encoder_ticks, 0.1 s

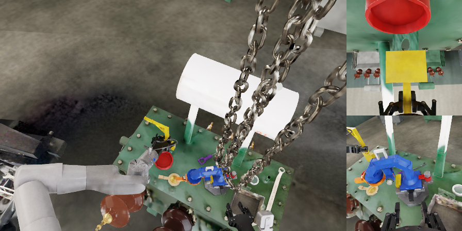R joints 16 72 -51 -127 72 5 -14, 404 -126 170, 71 58 -41, 55 -81 -19, 39. L joints -72 57 100 -107 85 1 -48, 560 227 138, 86 -3 -50, 4 100 0, 14. Camera 149 0 1107, 47 22 -86, 43 -90 0
2226,2866,1465,603,2870,2106,1888,39,1228,2698,3184,832,3011,2055,1499,14

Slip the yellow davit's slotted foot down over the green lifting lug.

2226,2866,1465,603,2870,2106,1888,40,1234,2698,3188,837,3016,2059,1505,0
